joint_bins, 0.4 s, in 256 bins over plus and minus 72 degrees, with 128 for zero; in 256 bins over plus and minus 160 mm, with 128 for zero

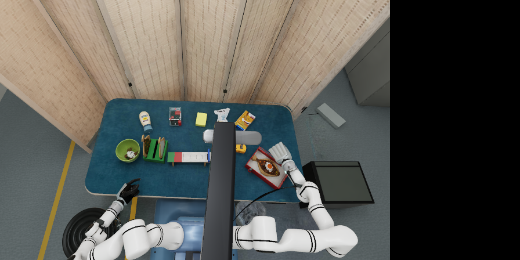R joints -4 -60 65 -98 7 -1 -141, 406 -457 193, 2 -21 -98, 91 41 -7, 19, tips -30 83 133, -35 117 132, -30 80 72, -46 84 67, -64 89 60. L joints 26 -81 -47 -84 -7 -33 18, 256 331 138, 64 -58 50, 67 11 -74, 52, tips 35 68 137, 39 135 135, 32 81 72, 49 85 65, 66 90 57. Camera 4 31 1297, 45 -1 -89, 2 -100 2

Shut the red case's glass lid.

110 103 134 111 110 139 112 0 128 128 128 128 128 128 128 128 128 128 128 128 128 128 128 128 128 128 128 128 128 128 159 128 128 128 128 128 128 128 128 128 128 128 128 128 128 128
